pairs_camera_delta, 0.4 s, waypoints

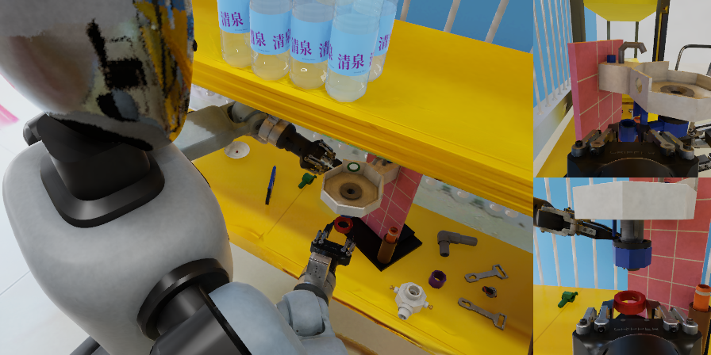R 185 119 1006, 41 -48 78, 91 30 -30, 44. L 197 -1 1008, 81 56 -18, -55 60 -59, 25. Camera 924, 0 -70 -71

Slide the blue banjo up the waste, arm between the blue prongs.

R: position x=-1 y=-7 z=-7 rotation rx=+0.0 ry=+2.5 rz=+2.7 grip=-11 | L: position x=+0 y=-8 z=-6 rotation rx=+0.1 ry=+0.2 rz=-0.3 grip=-11
